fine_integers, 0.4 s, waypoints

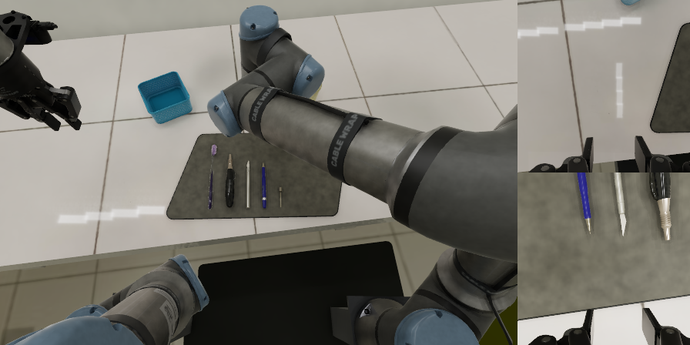R 542 16 110, 0 3 -100, 10 99 3, 46. L 389 398 308, 0 0 -100, 2 -100 0, 40. Camera 74 -1 748, 43 1 -90, 1 -100 -1
54167,1564,10989,1571,31357,466,4614,38882,39847,30802,31369,367,-33,4033

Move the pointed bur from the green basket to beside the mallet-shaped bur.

69695,-6036,12509,3616,31170,920,4656,38881,39847,30796,31374,365,-32,4028
